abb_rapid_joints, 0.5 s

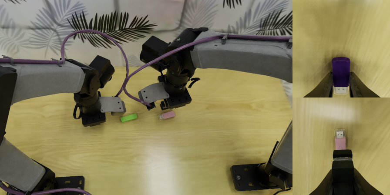R joints 49 109 80 -62 0 -54, 224 -50 86, -1 -2 -100, 97 22 -2, 18. L joints -30 95 46 -42 0 48, 211 190 18, -2 2 -100, -98 -20 2, 19. Camera -66 68 652, 48 -7 -87, -7 -100 4
T_ROB_R: MoveAbsJ [49.1,108.6,79.9,-62.4,-0.1,-53.8], vmax, fine, tool0;
T_ROB_R: g_MoveTo 18.4;
T_ROB_L: MoveAbsJ [-30.0,94.8,45.9,-42.5,-0.2,48.3], vmax, fine, tool0;
T_ROB_L: g_MoveTo 18.6;

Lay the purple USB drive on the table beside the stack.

T_ROB_R: MoveAbsJ [49.2,108.6,80.0,-62.5,-0.1,-53.7], vmax, fine, tool0;
T_ROB_R: g_MoveTo 5.0;
T_ROB_L: MoveAbsJ [-29.3,95.0,46.1,-41.7,-0.5,48.1], vmax, fine, tool0;
T_ROB_L: g_MoveTo 11.5;
